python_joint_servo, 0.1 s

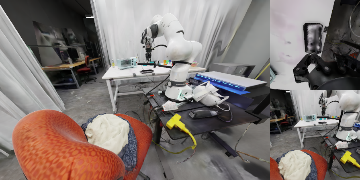R joints -77 45 -24 -66 18 107 -105, 22 752 212, -1 0 -100, 11 -99 0, 52. Camera -407 -482 373, 14 87 -47, 98 -18 -5
arm.servo_j([-1.345, 0.778, -0.412, -1.146, 0.313, 1.869, -1.841])
arm.gripper.move(0.052)

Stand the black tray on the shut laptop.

arm.servo_j([-1.343, 0.774, -0.413, -1.158, 0.312, 1.872, -1.842])
